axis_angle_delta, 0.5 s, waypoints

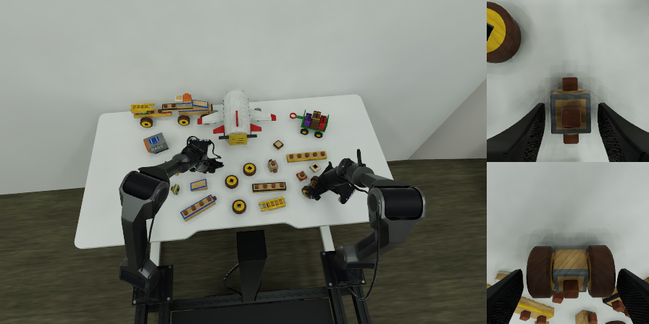R 281 -274 48, 24 22 -94, -67 75 0, 87. L 407 135 22, 32 -6 -94, -14 -99 1, 48. Camera -145 19 1007, 50 -3 -87, -7 -100 -1

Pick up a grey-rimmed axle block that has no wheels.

right position: 0.0 0.0 0.0; gripper: 8.8
left position: 0.4 0.0 0.0; rotation: 0.31 -0.94 0.11 1.0; gripper: 0.8
